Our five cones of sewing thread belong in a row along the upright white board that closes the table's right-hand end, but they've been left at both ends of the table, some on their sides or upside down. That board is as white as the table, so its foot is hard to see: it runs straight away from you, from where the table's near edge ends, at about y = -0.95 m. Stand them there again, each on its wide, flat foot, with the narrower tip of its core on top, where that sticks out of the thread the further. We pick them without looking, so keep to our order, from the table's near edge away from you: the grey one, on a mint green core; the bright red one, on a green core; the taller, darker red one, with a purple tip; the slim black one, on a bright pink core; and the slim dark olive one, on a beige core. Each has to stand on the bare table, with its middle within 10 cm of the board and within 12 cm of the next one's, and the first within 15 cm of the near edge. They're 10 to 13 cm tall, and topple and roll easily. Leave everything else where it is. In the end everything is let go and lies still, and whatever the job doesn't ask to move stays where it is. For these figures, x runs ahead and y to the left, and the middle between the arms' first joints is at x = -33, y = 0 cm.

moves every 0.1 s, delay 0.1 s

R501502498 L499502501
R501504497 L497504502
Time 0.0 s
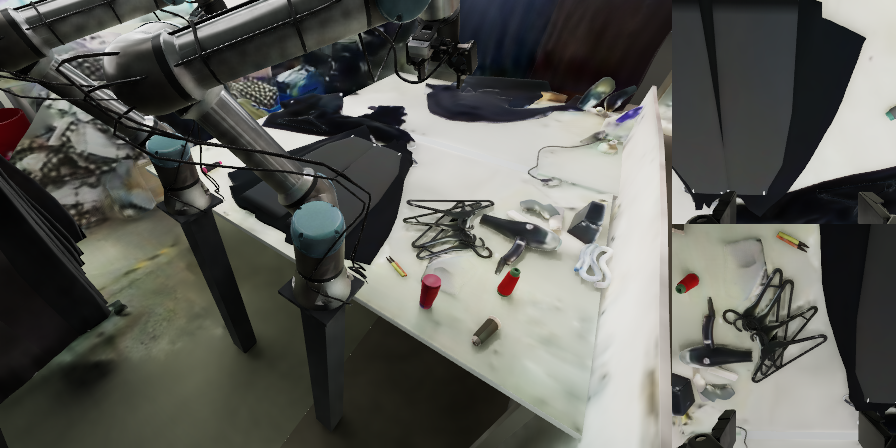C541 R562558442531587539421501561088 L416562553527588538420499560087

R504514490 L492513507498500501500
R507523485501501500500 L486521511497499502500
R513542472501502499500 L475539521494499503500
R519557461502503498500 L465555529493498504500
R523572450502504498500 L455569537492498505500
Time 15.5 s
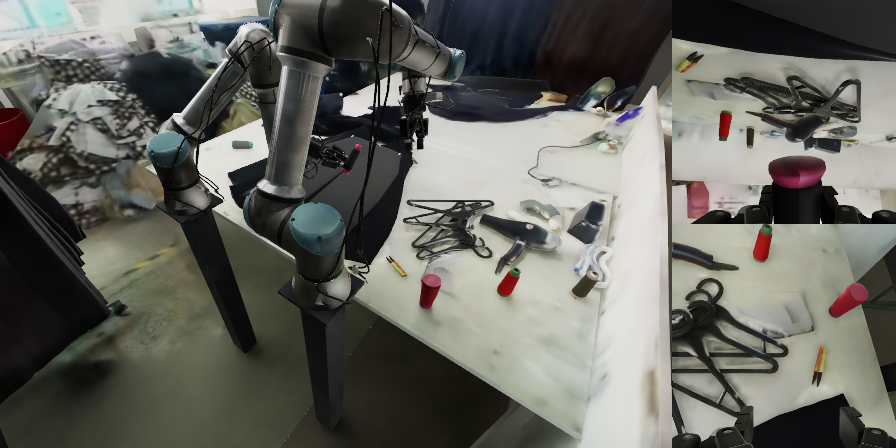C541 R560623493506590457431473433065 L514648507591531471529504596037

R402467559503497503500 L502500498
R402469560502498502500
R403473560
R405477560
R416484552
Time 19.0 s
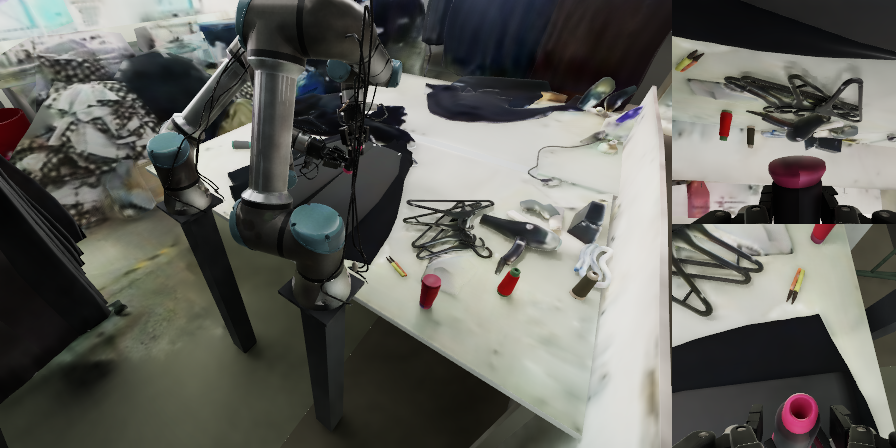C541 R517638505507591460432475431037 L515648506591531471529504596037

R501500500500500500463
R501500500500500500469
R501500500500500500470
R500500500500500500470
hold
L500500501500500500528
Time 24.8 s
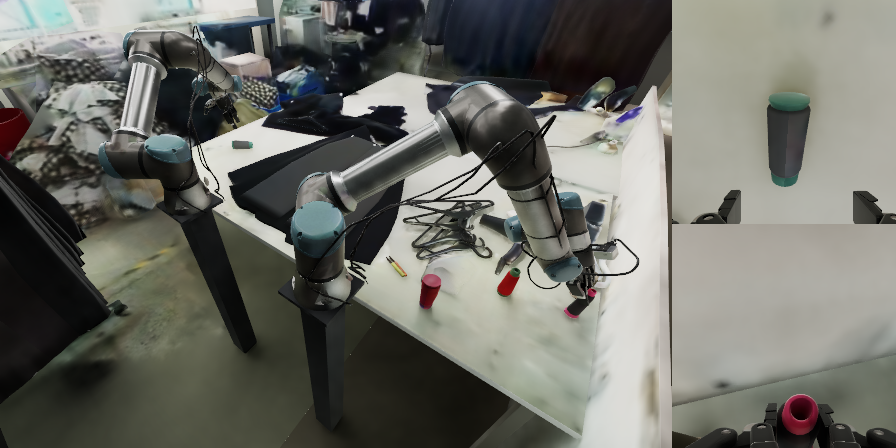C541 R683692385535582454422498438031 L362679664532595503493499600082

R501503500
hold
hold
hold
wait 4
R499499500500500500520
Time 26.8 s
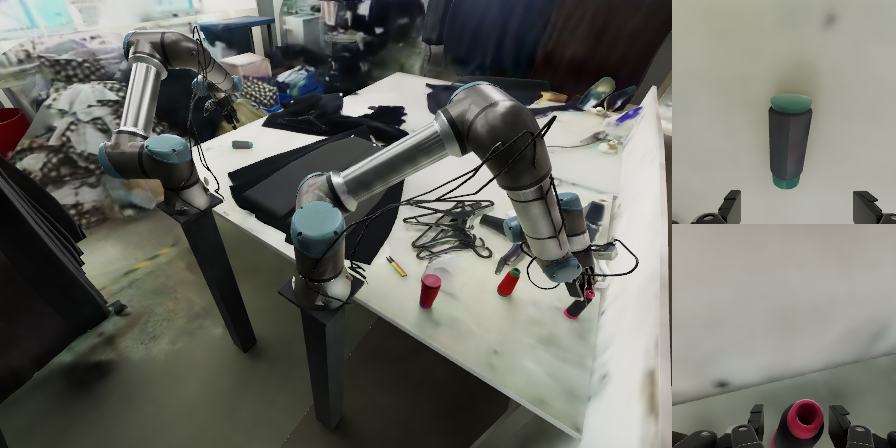C541 R682690386535582455422498437051 L362680664532595503492500600082

R470443536500500500524
R463436542501500501524
R451447543503500503524
R442460543506501504524
R428472545508501505511
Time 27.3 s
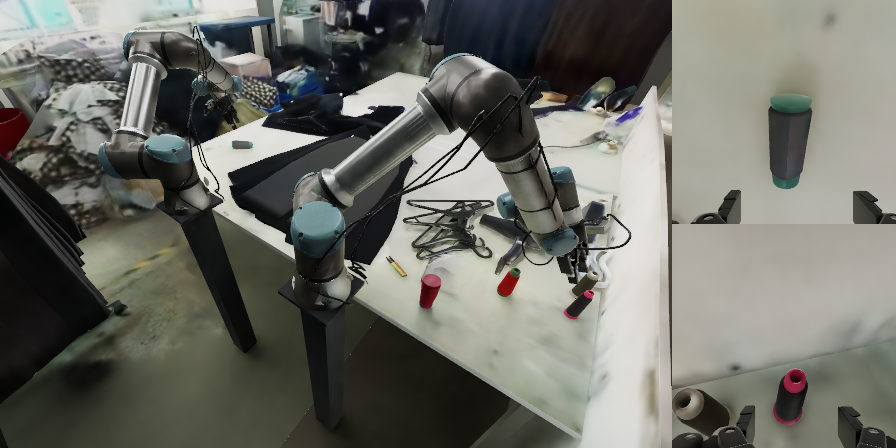C541 R672674396534583456422498438075 L362680664532595503492500600082

R416480548510501506500
R407484551510501507500
R401486553511501508500
R402487552511501508500
R404488550511501508500
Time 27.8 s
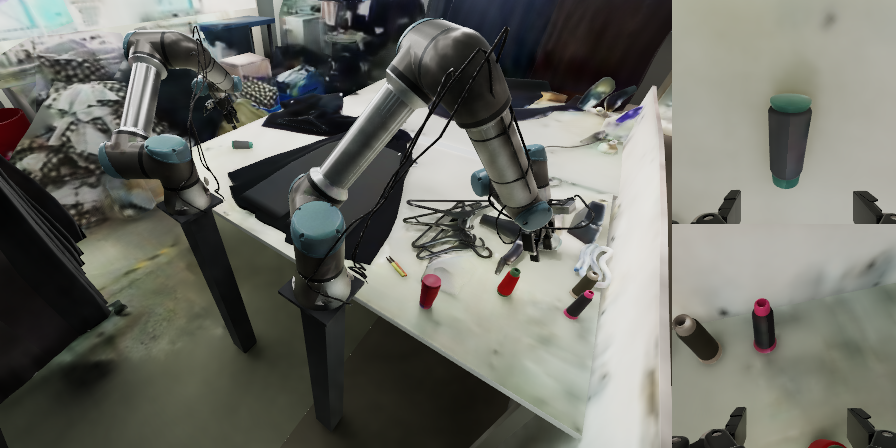C541 R643668412527590465421500438075 L362680664532595503492500600082

R420494541509501507500
R435500532508501506500
R459509518506501504500
R477516507504500503500
R490517500
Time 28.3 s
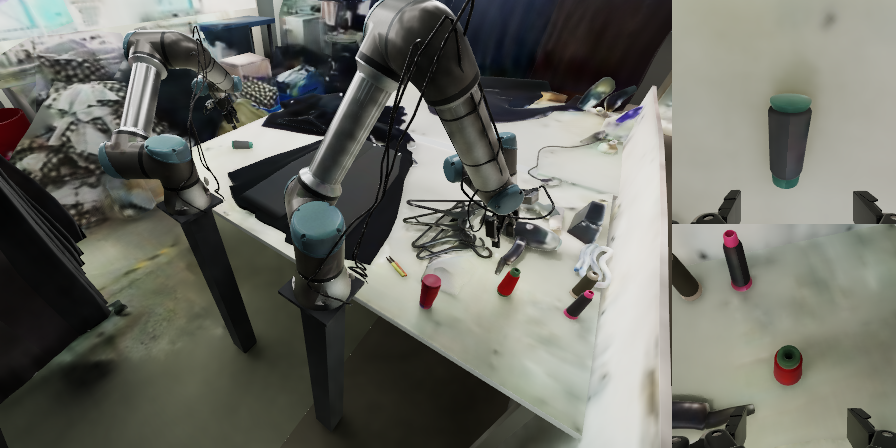C541 R626668420521594472421500439075 L362680664532595503492500600082

R498517497
R501514496
R501510497
R501507498
R500504499
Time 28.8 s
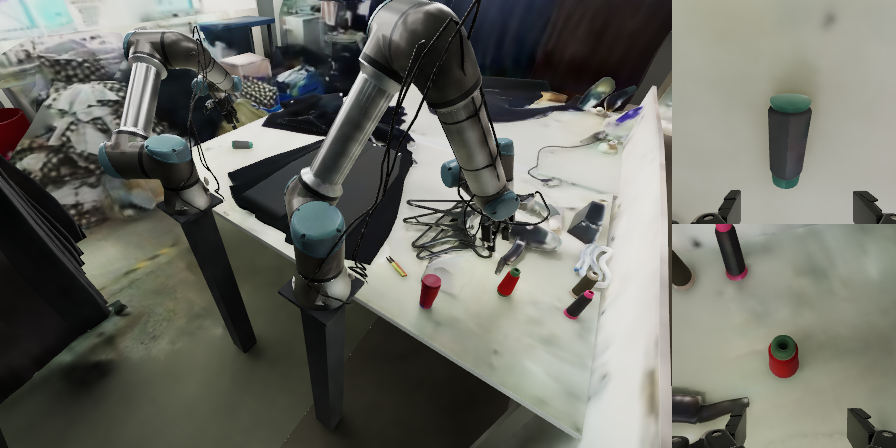C541 R626671420521594473421500439075 L362680664532595503492500600082

R500503499
R500503500
R499502500
hold
hold
hold
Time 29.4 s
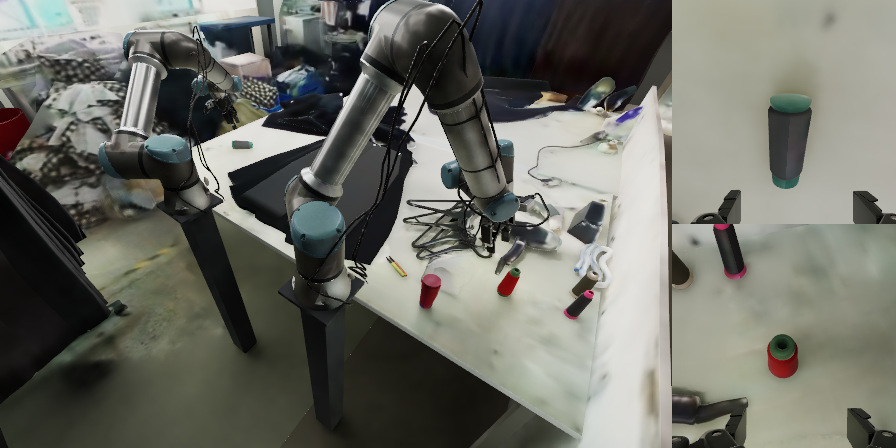C541 R625672420521594473421500439075 L362680664532595503492500600082

hold
R504504498
R508508496
R517520489 L498508499499502500500
R526529483 L496516498499503500500
R530542475 L492536497499504500500
R533551469 L488556495499504500500
R529551469 L488567496500503500500
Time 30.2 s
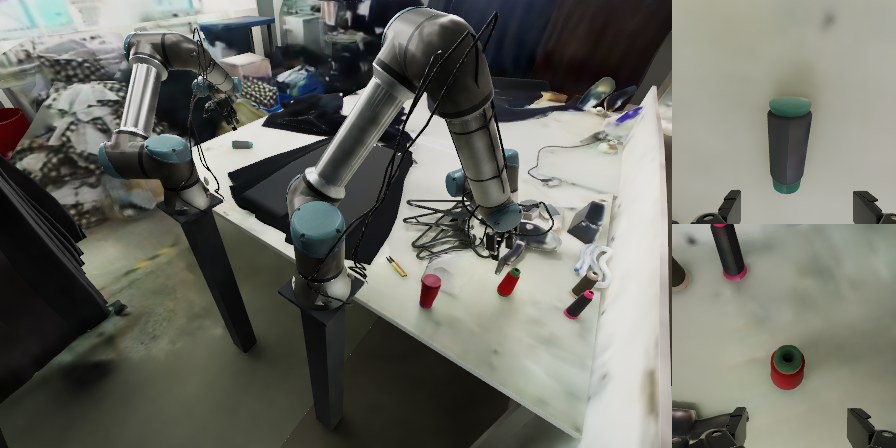C541 R632682414521594473421500439075 L360686663532595501495500600082

R525548471 L489572497
R520540477 L492565498
R516533481 L495556498
R512524486 L497543498
R509517490 L499532499
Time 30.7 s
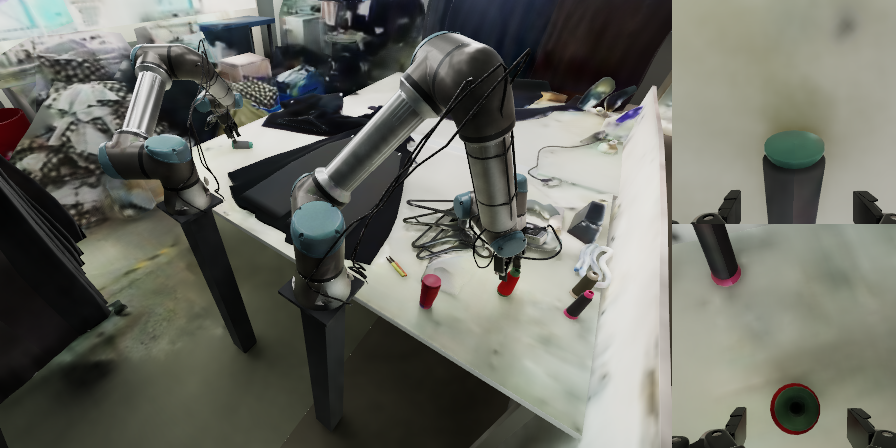C541 R638693408521594473421500439075 L358703663532595501497500600082

R506510494500500500460 L499521499499500500460
R504505497500500500460 L499513499499500500460
R502502498500500500460 L499508499499500500460
L499505499
R501500499500500500460 L499504498500500500460
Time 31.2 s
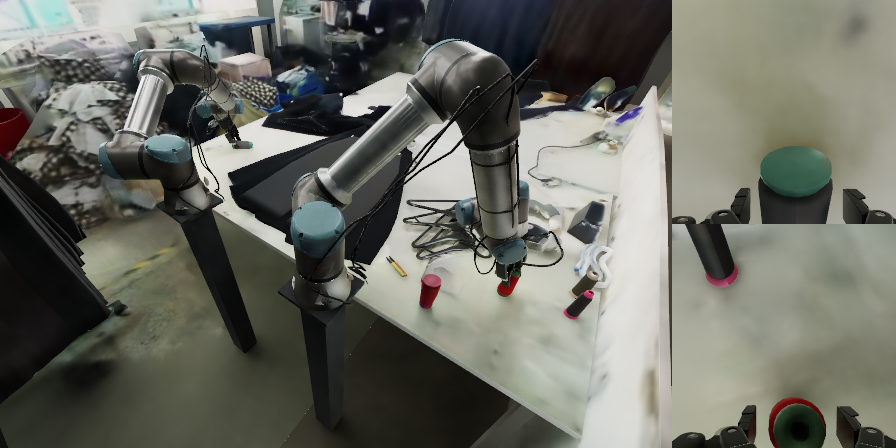C541 R639696406520594473421500439047 L358707663532595501497500600055

R501499500500500499460 L500503498500500500460
R501495500500500500461 L500498498500500500460
R501490500500500500461 L500493498500500500460
R500480500500500500461 L500483498499500500460
R500470500 L500472498
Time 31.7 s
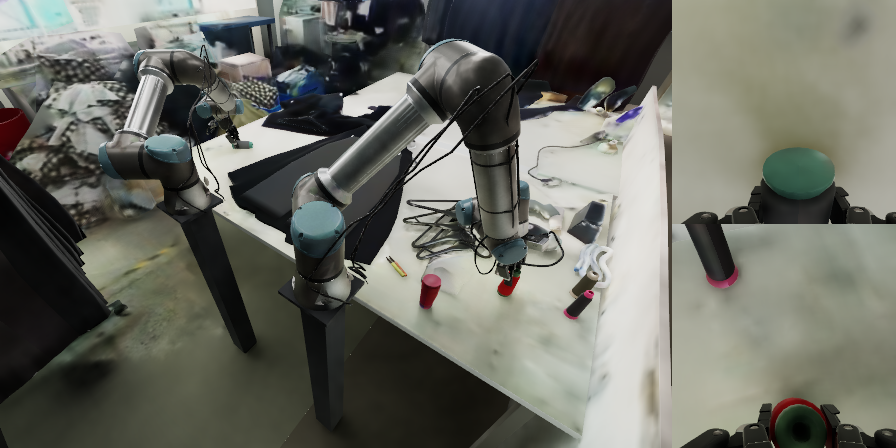C541 R639695406521594473421500439039 L358707663532595501497500600050

R500463500 L500462500
R499460500 L500456501
R499464500 L500461501
R499469500 L500466501
R499479500 L500476501
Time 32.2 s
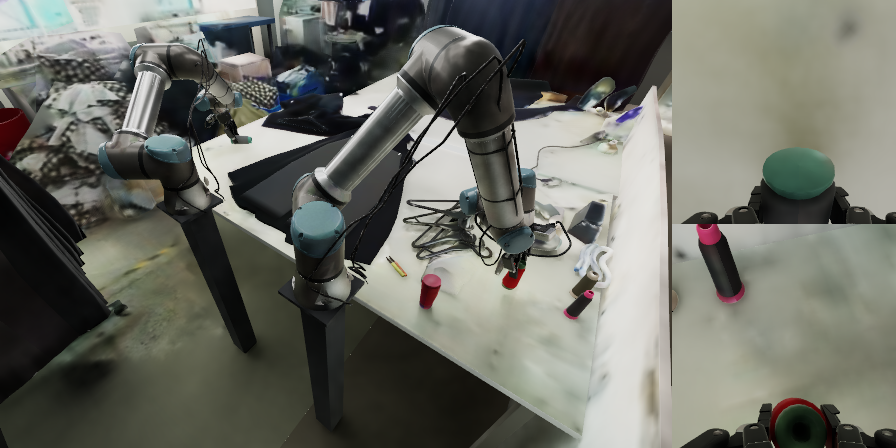C541 R639684406521594473421500439039 L358697663532595500497501600050

R499487500 L500484501
R499493500 L500489501
R499496500 L500493501
R499497500 L500495500
R499498500 L500497500
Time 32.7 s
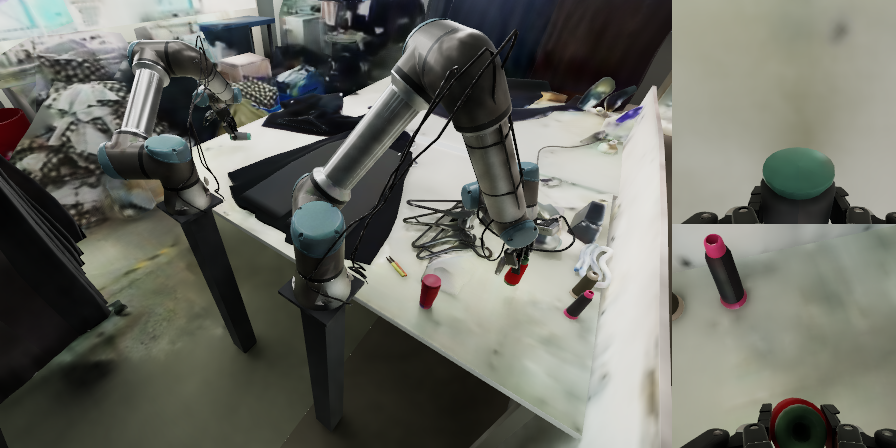C541 R639681406521594473421500439039 L358693663532595500497501600050

hold
hold
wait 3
R500497500
R500493500
R501488496
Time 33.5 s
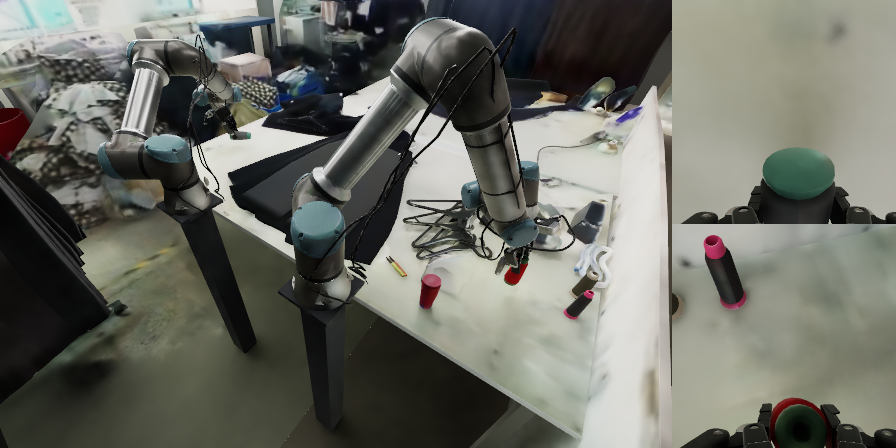C541 R639681406521594473421500439039 L358693663532595501497500600050

R502484492
R507488473500498500490
R511494455500497500490
R517501431500496500490
R522506413500495500490
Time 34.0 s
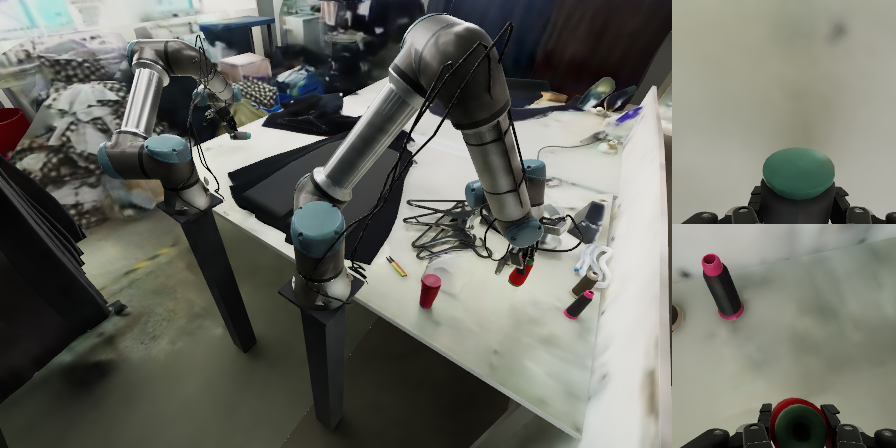C541 R641677399521594474422500438039 L358693663532595501497500600050

R525510400500494500490
R526513393500494500490
R526513391500494500490
R527513390500494500490
R524516403500494500490
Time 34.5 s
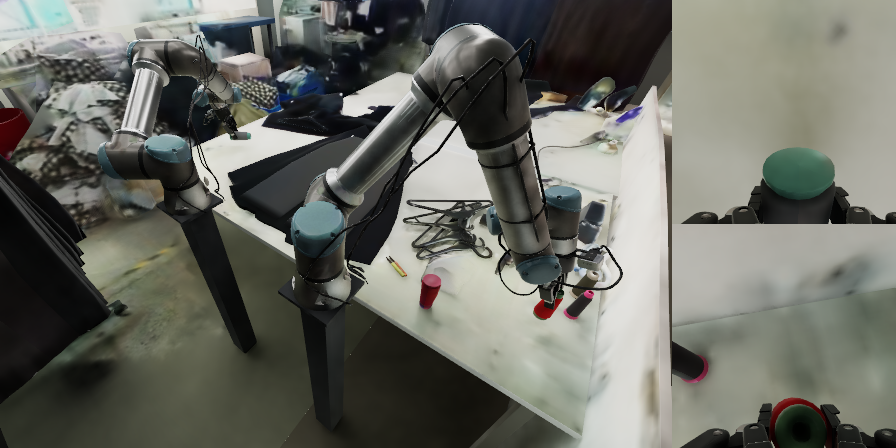C541 R649680368522594475426500433039 L358693663532595501497500600050

R520519417500494500490
R514528441500496500490
R510536462
R506537479
R503535489
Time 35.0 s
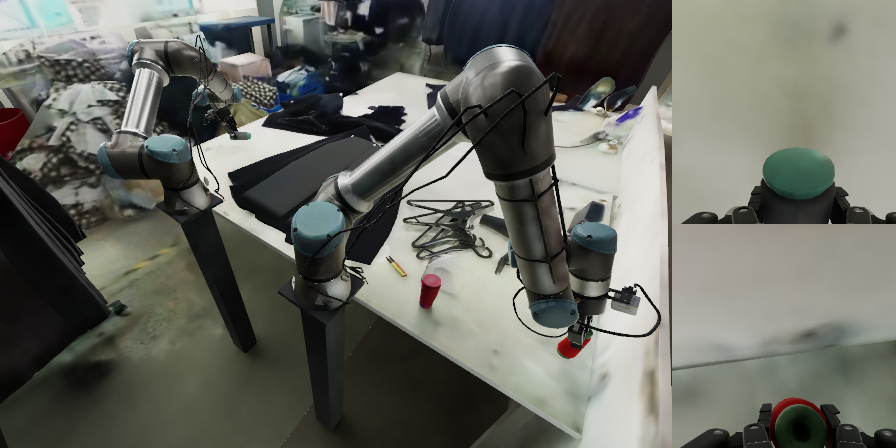C541 R654688349523594476429500430039 L358693663532595501497500600050

R502528495
R501521497
R501514498
R501508499
R501505499
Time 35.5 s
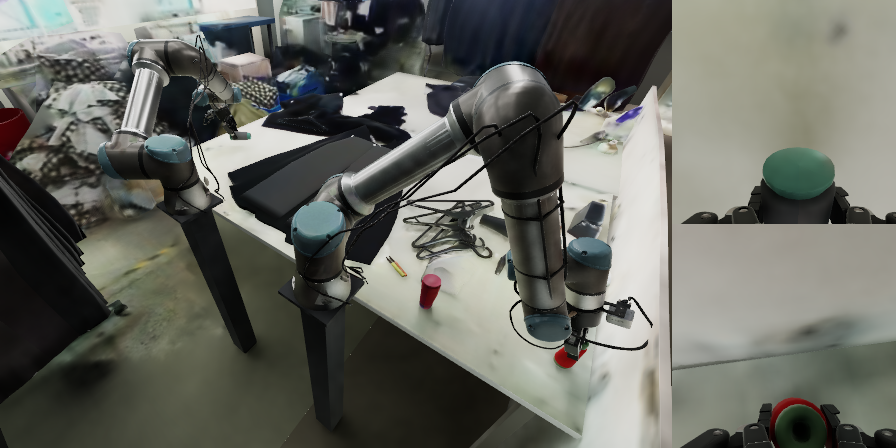C541 R654695347523594476429500430039 L358693663532595501497500600050

R501502500
hold
hold
hold
R501500500500500500520 L500495500
R500500500500500500520 L500490500
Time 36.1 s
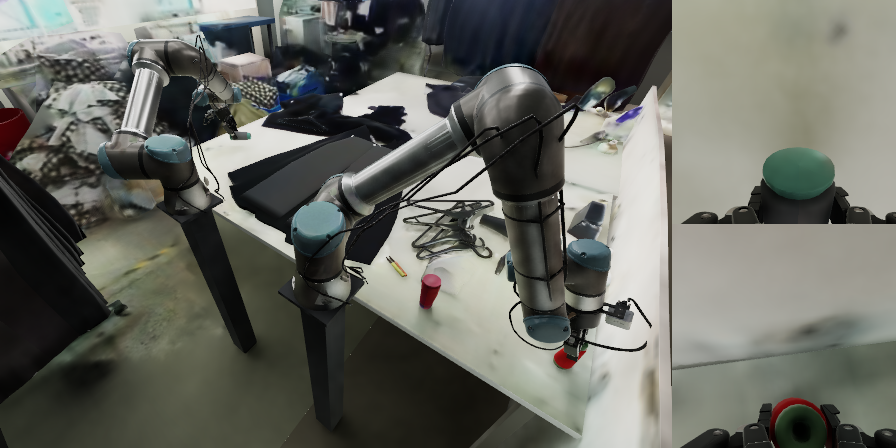C541 R654695347523594476429500430039 L358693663532595501497501600050

R500500500500500500520 L502482498
R500500500500500500520 L504475497
R500500500500500500517 L517473483499502496490
L530473470498503493490
L548473451497504489490
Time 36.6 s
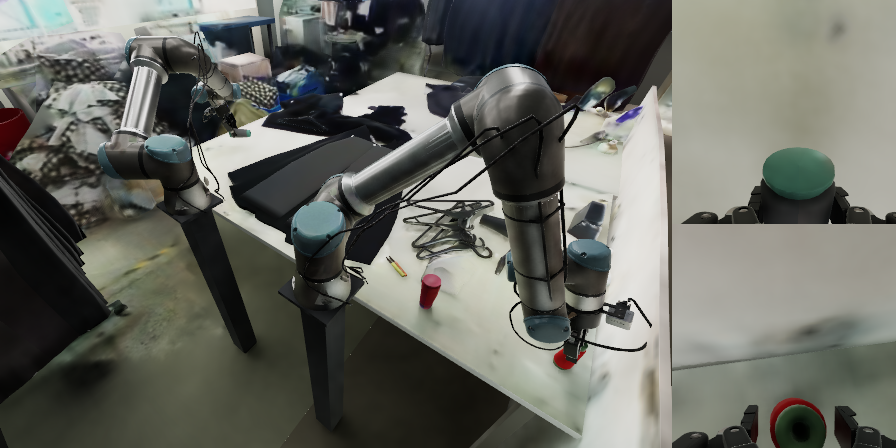C541 R654695347523594476429500430059 L360687661533594500497501600050

L562474437496506486490
R498493502 L572475427496506485490
R496487503 L577476420496506485490
R491464509 L580476416496506485490
R486444515 L581476415496505486490
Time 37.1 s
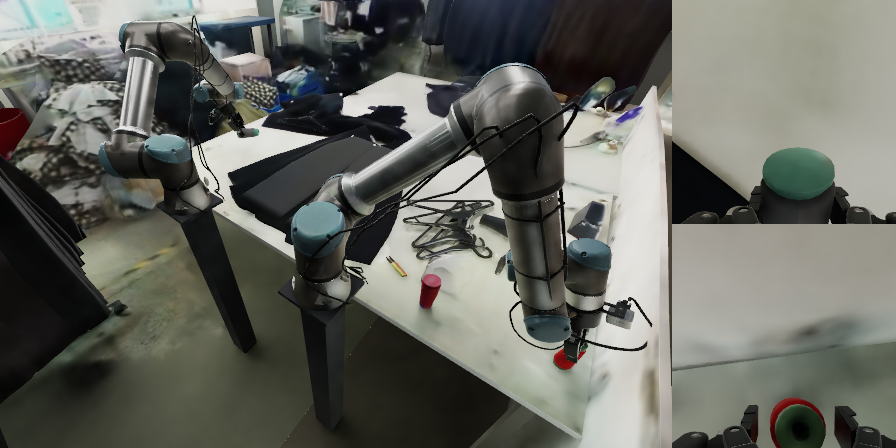C541 R654694348523594476429500430059 L380680641546589494504505600050

R476430527500499501524 L582476414496505486490
R467423537500498502524 L582476414496505486490
R454429552501496504524 L582476413497505486490
R443437565501494506524 L582477413497504486490
R435447575502493507511 L582477413497504486490
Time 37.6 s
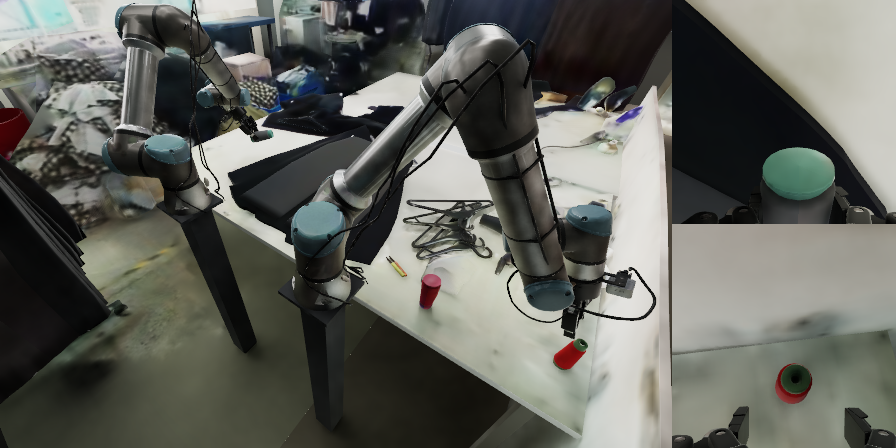C541 R643671360521595477431498427083 L408672613559580488510508599050

R429455581502492507500 L582477413497504486490
R427459585502492507500 L582476413497504487490
R425462586502492507500 L581476413497504487490
R425463587502492506500 L581476413497504487490
R424464587502493506500 L581476413497504486490
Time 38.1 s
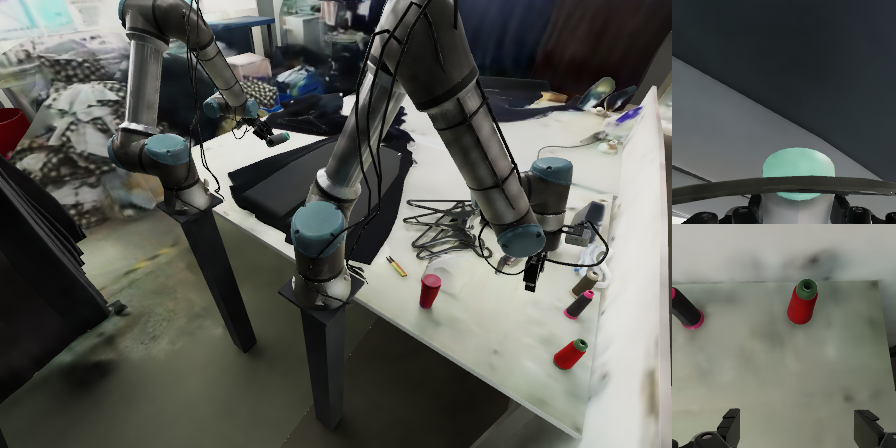C541 R624660383517597481437496422083 L430666590568571484515509599050

R424464587502493506500 L581476413497504486490
R424464587502493506500 L581476412498504486490
R424464586502493506500 L581476412498504486490
R424464586502493506500 L581476412498504486490
R424464586502493505500 L580477411497504486490
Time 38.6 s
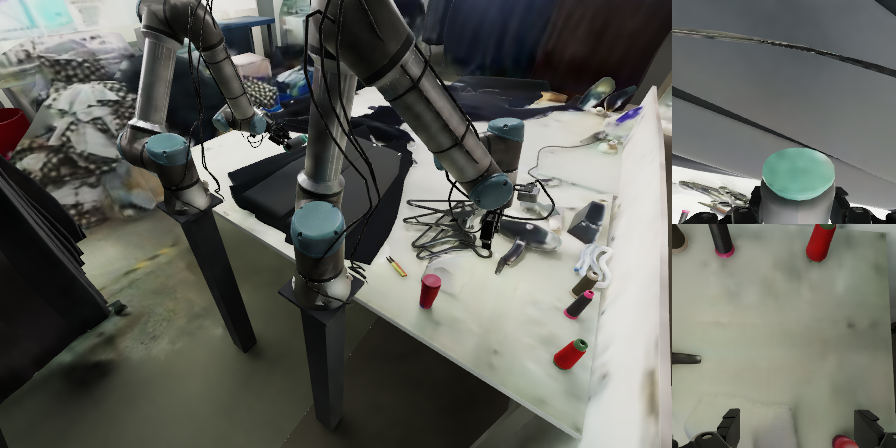C541 R599647412512598484444494417083 L458658562578559479520508598050

R424464586502493505500 L580477411497504485490
R424464586502493505500 L580477411497504485490
R424463587502494505500 L580477411497504484490
R425462587502494505500 L580477412497504483490
R425462587502494505500 L580477412497504482490
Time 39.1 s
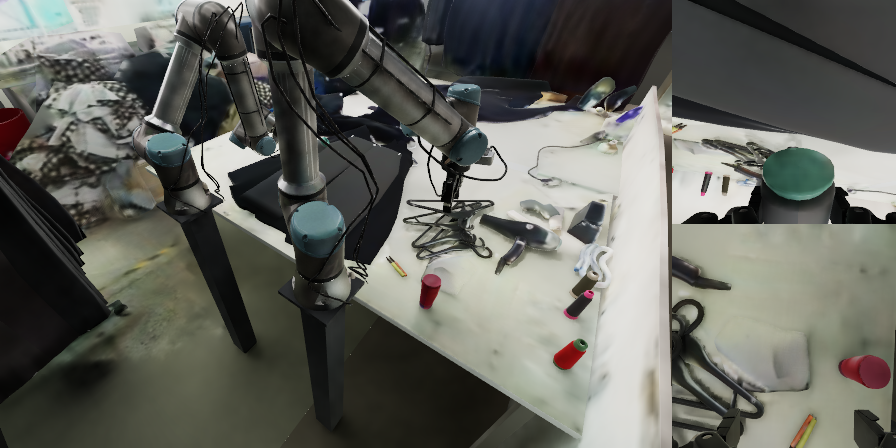C541 R579638436508599487450493414083 L481652539585547475525506597050

R425462587502493505500 L578479415497503483490
R425463586503493505500 L576481419497503484490
R425463586503493505500 L569487430498502488490
R424463586503493505500 L562492440498502492490
R424462587503493505500 L549496454499501496490
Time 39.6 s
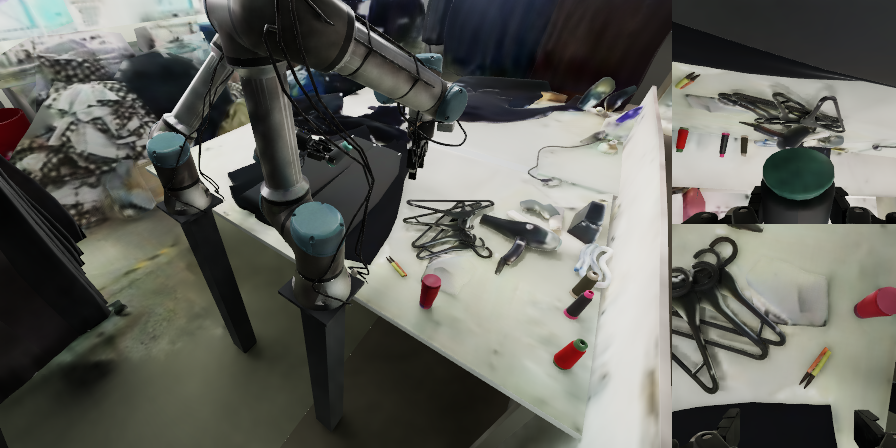C541 R555626464503599490457493410083 L506646514590532472529504596050

R424463587503493505500 L538498466
R424463587503492506500 L525499478
R424463587503492506500 L515500487
R426464585503492506500 L508500493
R427465584504491506500 L504501496
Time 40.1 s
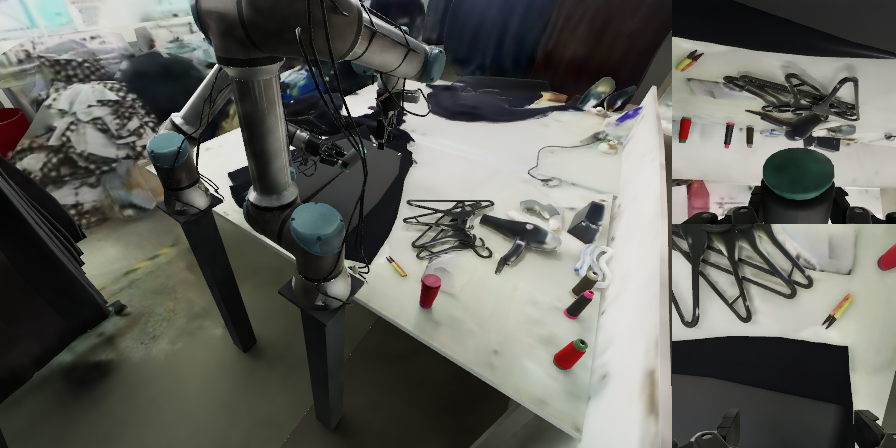C541 R532614491498600494465493407083 L514646508591531471529504596050

R436474573503492505500 L501501498
R445481562503493505500
R461496542502495504500
R475508526502497502500 L498500501
R486515514 L498500501
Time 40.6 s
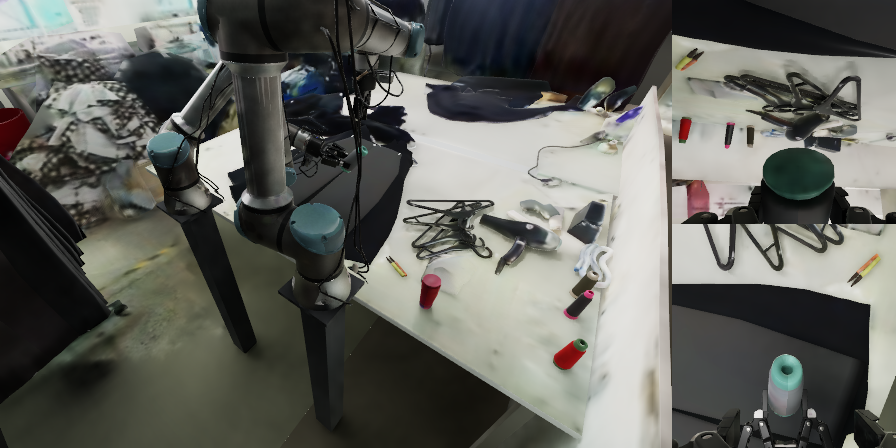C541 R518610507494600496471494404083 L514646507591531471529504596050

R493517507 L498500501
R497514502
R498510500
R499506500
R499503500
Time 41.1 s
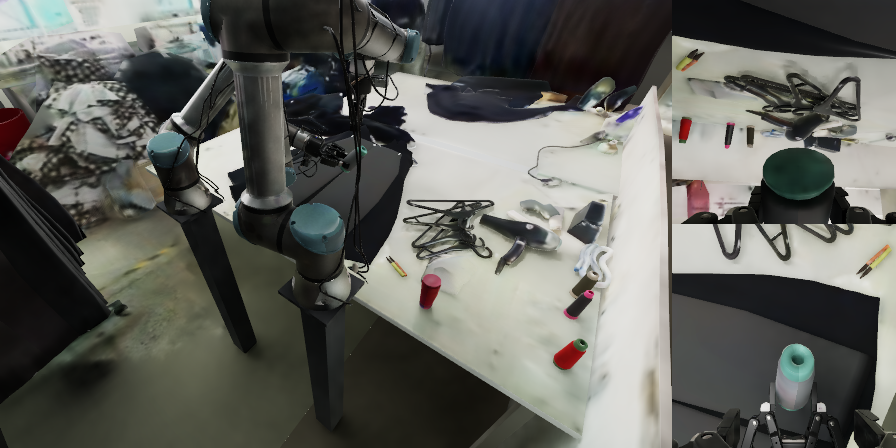C541 R517614509494600497472496404083 L513646507591531471529504596050

R499502500
hold
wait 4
R501507498
R501514496501500501500
R503533494
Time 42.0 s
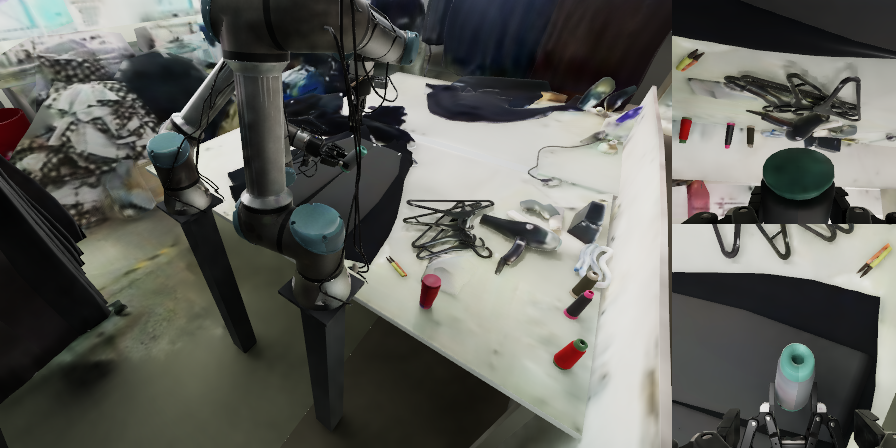C541 R516615508494600497472495404083 L513646507591531471529504596050

R505549492501501502500
R506559492
R506564493
R505557494
R504549495
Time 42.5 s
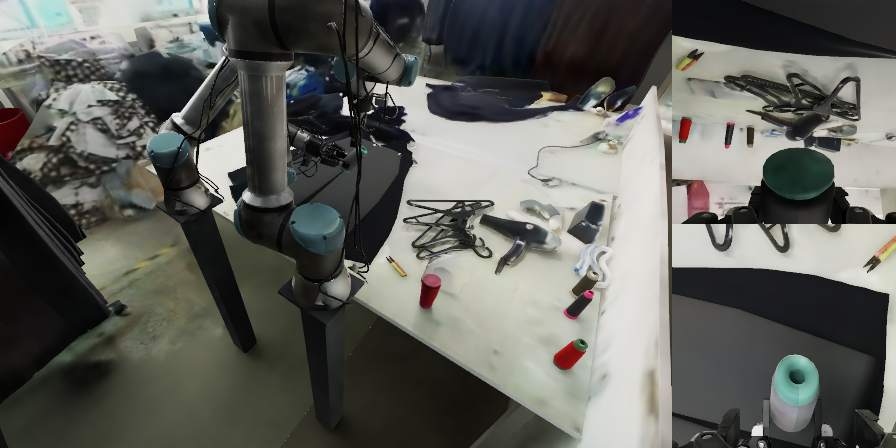C541 R517631506492600498471496404083 L514646507591531471529504596050

R503537497
R503527498
R502517499500500500460
R502509499500500500460
R502504499500500500460
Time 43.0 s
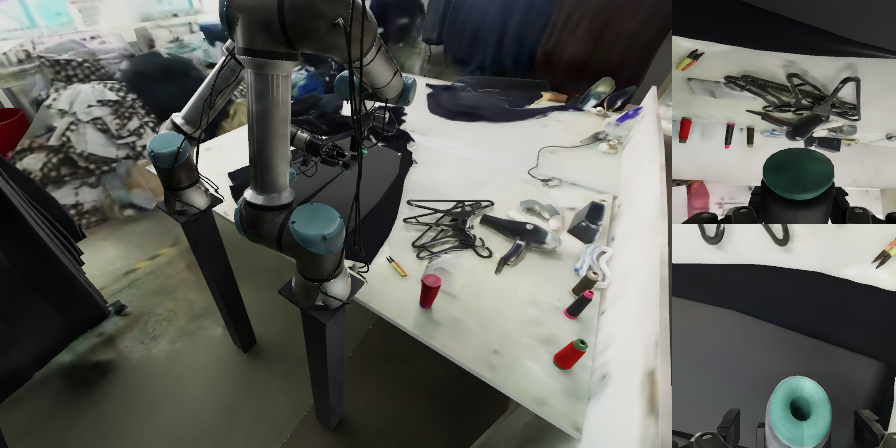C541 R518640506492600498471496404076 L514646507591531471529504596050

R502502499
R502501500500500500460
R501500500500500500460
R501500500500500500460
R501500500500500500460
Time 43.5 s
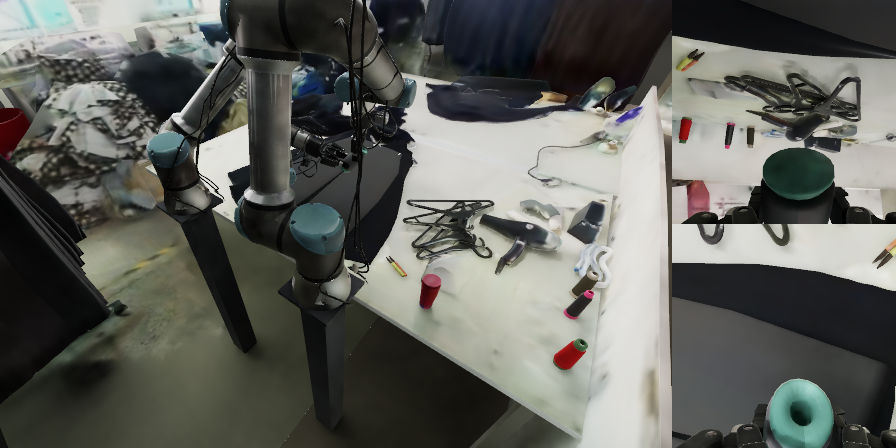C541 R518640506492600498471496404045 L514646507591531471529504596050

R501500500500500500460
hold
L500500500500500500532
L500500500500500500532
L500500500500500500532
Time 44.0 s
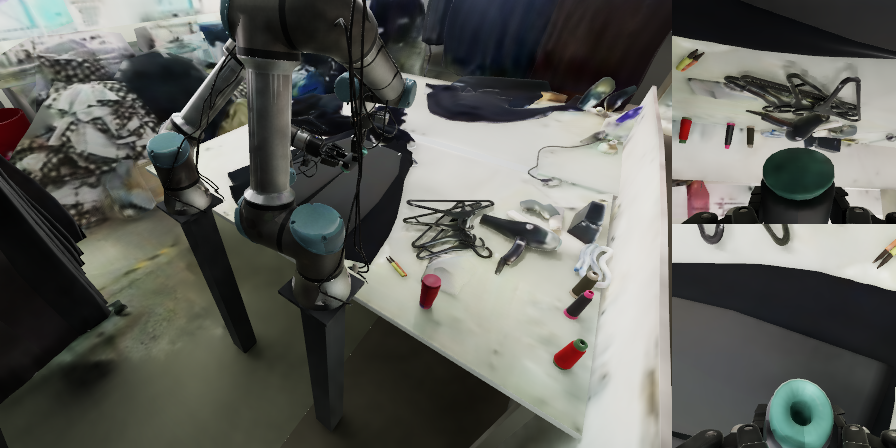C541 R518640506492600498471496404045 L514646507591531471529504596050

L500500500500500500532
L500500500500500500529
L500500500500500500513
hold
hold
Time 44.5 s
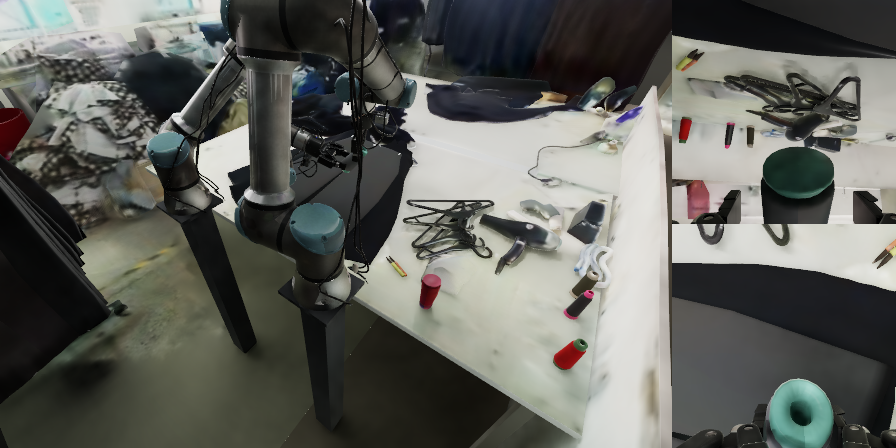C541 R518640506492600498471495404045 L513646507591531471529504596082

R501494500 L494498502
R501489500 L489496504
R502479500 L471490510
R503471499 L454484515
R512474486500500497490 L439476520
R521480472500500495490 L429470524
R535493451499500492490 L427462526
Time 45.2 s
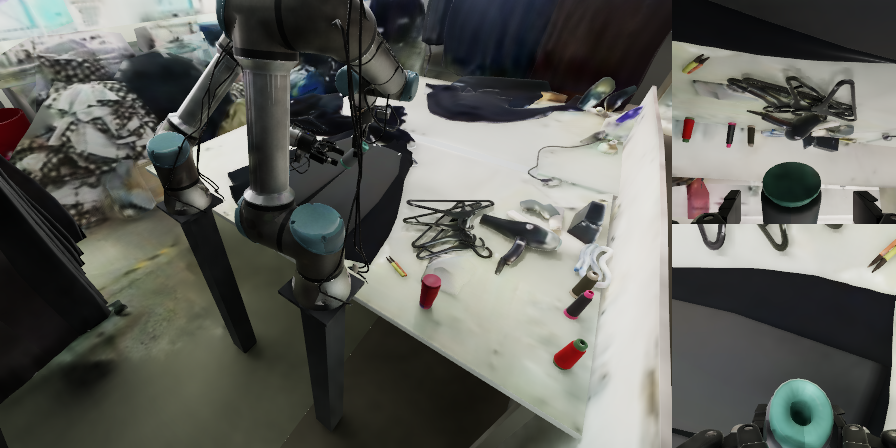C541 R521634503494600498471496404045 L499641512591531471529504596082

R546506432498499491490 L429455527
R555513419498499489490 L437455525
R560518410498499489490 L445456522
R562519405498499489490 L457463517
R563520403498499489490 L467470513
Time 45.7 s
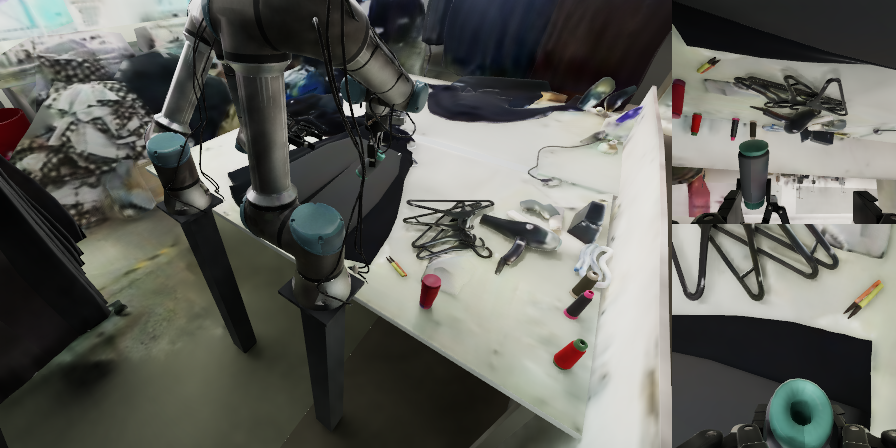C541 R538637479504600496472497404045 L481628519591531471529504596082

R564519402497499490490 L478480509
R564519401497500490490 L487488505
R564518401497500490490 L493493503
R564518400498500490490 L497497501
R564518400498500490490 L498498500
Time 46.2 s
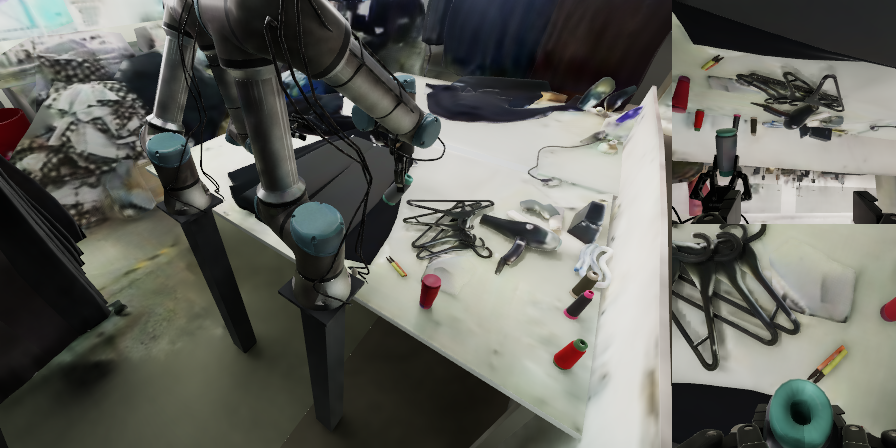C541 R556642453514599494472498404045 L477624521591531471529504596082

R564517400498499491490
R564517400498499491490
R564516400497499491490
R564517400497499491490
R564517400497499491490
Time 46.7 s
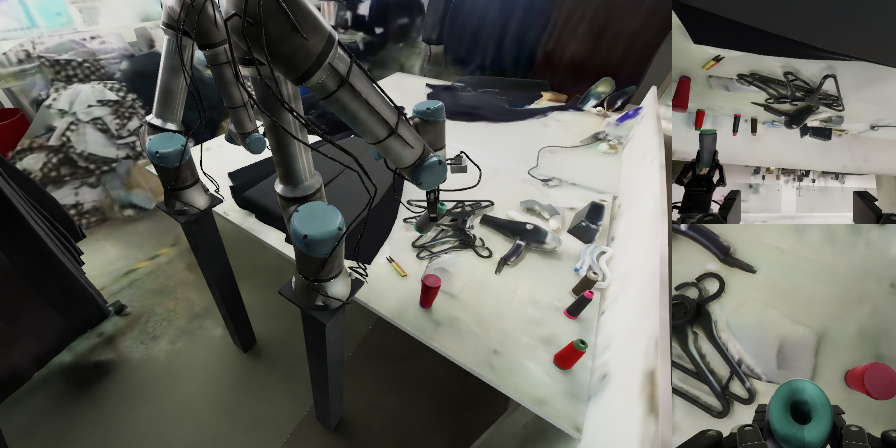C541 R577648423524597492472499404045 L477624521591531471529504596082

R564518400498500491490
R564518400498500491490
R564519401498500490490
R564520401498499490490
R563522401498499490490
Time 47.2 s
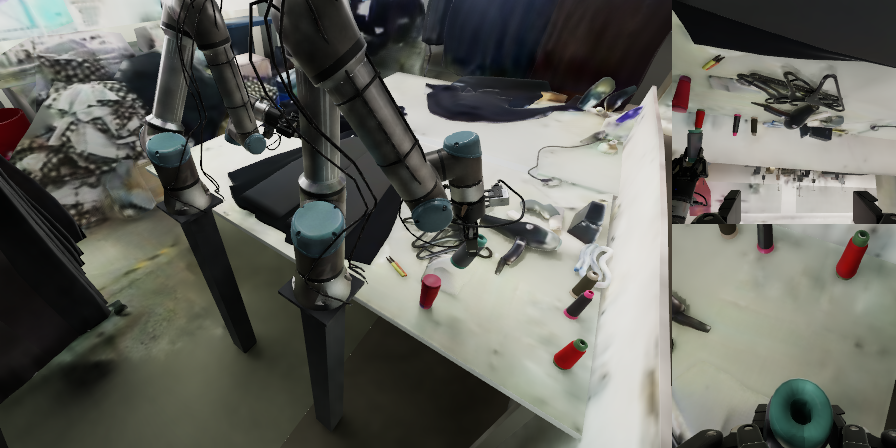C541 R597653393533594490472499404045 L477624521591531471529504596082

R563523401497499490490
R564525401497499490490
R564527401497499490490
R564531402497499490490
R563535403497499490490
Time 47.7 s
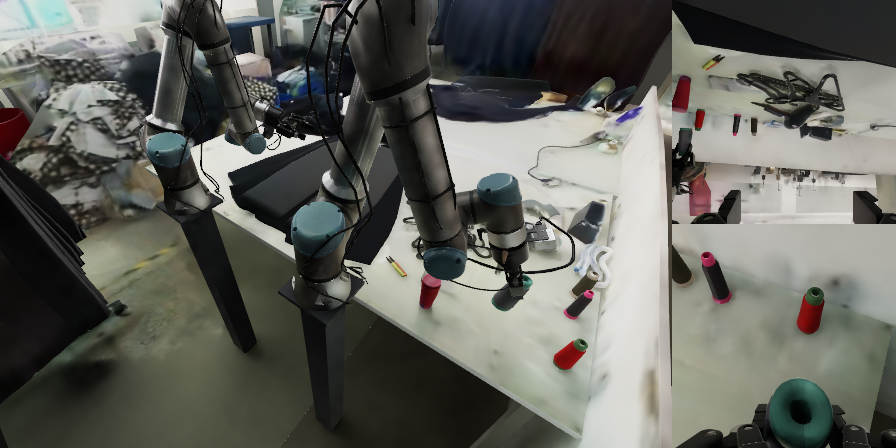C541 R619662361543589488473499404045 L477624521591531471529504596082

R561544407497499489490
R559553410497500489490
R553559420498500489490
R547563429498500490490
R533561449498499493490
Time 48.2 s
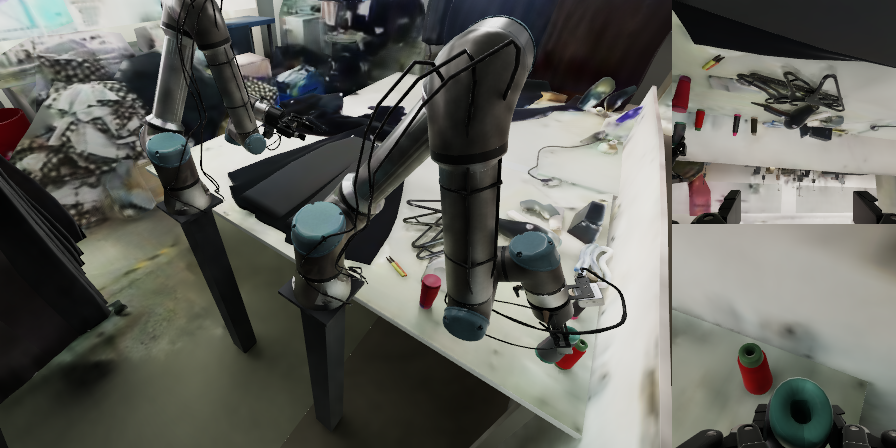C541 R635675337552584486474500404045 L477624521591531471529504596082

R522557466499499495490
R512549481499499497490
R507541490
R504530496
R502522498
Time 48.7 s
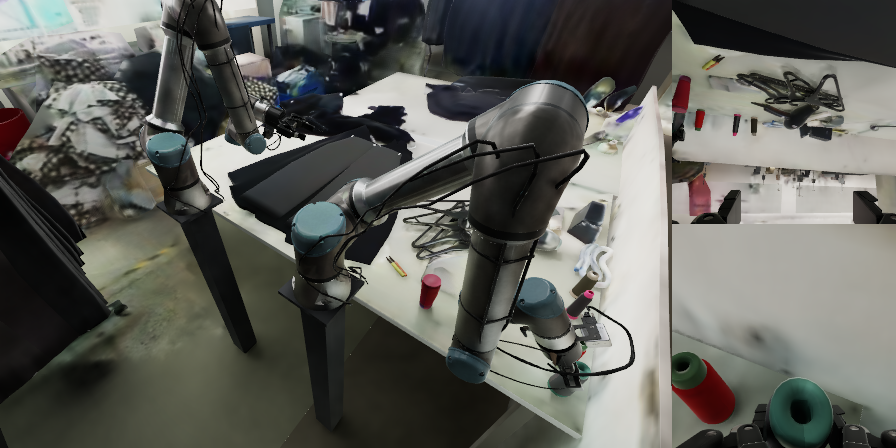C541 R640691329555582485474500403045 L477624521591531471529504596082

R501513499
R501507500
R501504500
hold
hold
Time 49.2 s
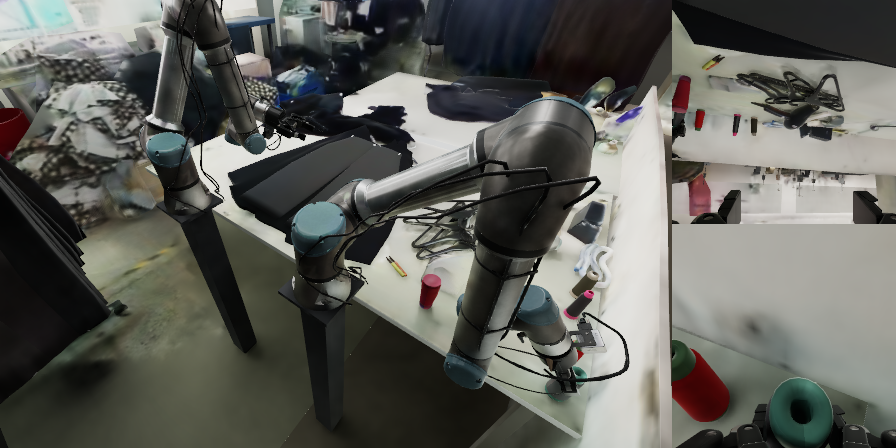C541 R640694329555582485474500403045 L477624521591531471529504596082

hold
hold
hold
R500499500500500500520
R500499500500500500520
R500499500500500500520
